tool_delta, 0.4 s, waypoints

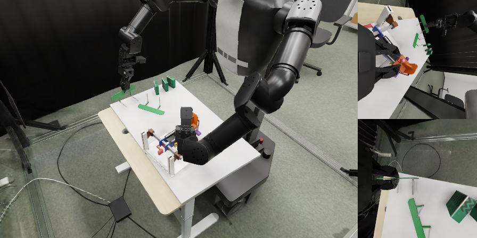R -338 890 1158, -18 97 -17, 72 1 -70, 3. L 28 798 762, 2 53 85, 100 2 -4, 27. Camera 964, 0 70 72, 100 0 0

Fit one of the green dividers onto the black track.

R490500483500500501497 L500500500500500500501
